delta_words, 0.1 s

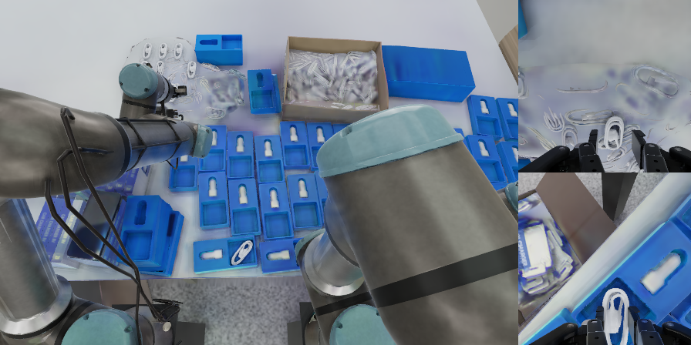R 475 808 197, 0 100 0, -70 0 71, 28. L -273 778 656, -5 82 57, -100 -1 -8, 40. Camera 849, 1 90 44, 100 -1 0

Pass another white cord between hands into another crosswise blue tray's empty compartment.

R left 1 down 20 tipaway 0 close 28 L left 2 down 22 away 15 open 1
